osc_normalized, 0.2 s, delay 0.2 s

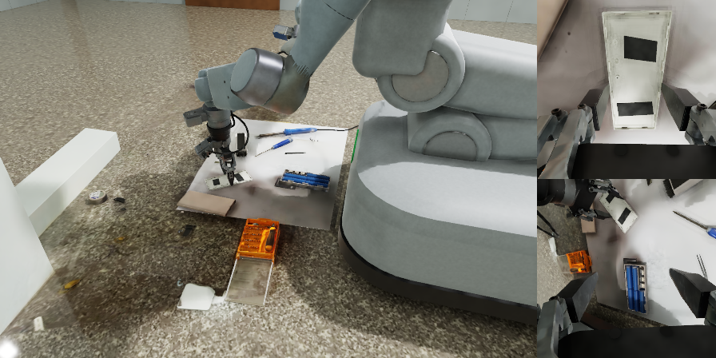R 273 -210 186, 13 54 -83, 0 -84 -55, 80. L 402 -52 12, -6 -6 -100, 63 -78 1, 56. Camera 30 832 664, 22 -79 -57, -96 -27 0

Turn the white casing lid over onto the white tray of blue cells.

[0.022, 0.084, 0.002, 0.129, 0.007, 0.027, -0.57, -0.010, 0.014, 0.110, -0.065, -0.033, -0.019, 0.13]
